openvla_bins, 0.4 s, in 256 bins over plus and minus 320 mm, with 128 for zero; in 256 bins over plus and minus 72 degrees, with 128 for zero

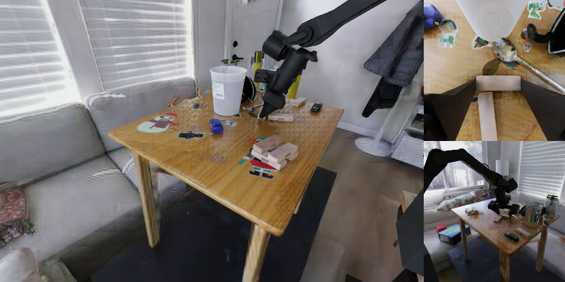R 172 -101 646, -37 72 59, 33 -50 80, 75. Camera 264, 0 -86 -52

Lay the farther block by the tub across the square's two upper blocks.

129 126 126 128 128 128 195
